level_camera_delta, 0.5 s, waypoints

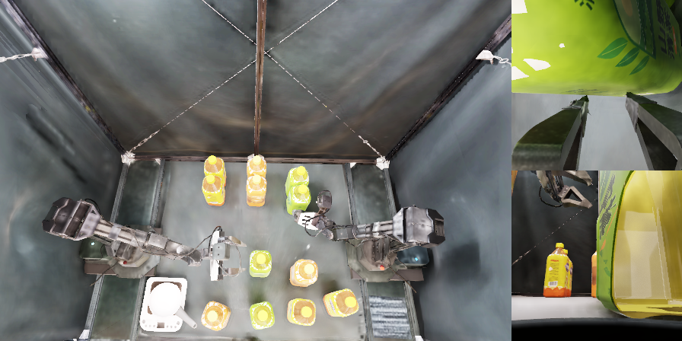R 194 1181 371, -47 66 59, 82 58 1, 26. L -24 1026 166, 88 47 0, 0 -1 100, 69. Camera 1251, 2 90 43, 100 -2 0

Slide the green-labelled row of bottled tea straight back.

R506502526500503500501 L500500500
